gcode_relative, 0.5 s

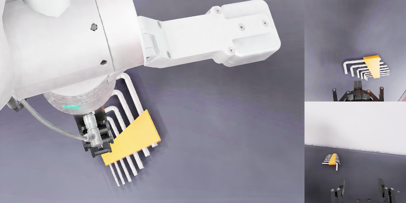R 459 -222 157, 80 14 -58, 17 -99 -1, 70. L 402 97 35, -2 8 -100, -96 -29 0, 0. Camera 303 -1 718, 15 6 -99, 0 -100 -6

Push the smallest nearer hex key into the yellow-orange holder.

T2 G91 G1 X36.9 Y-3.3 Z-8.0 A-3.3 B-1.1 C5.3 S0.0
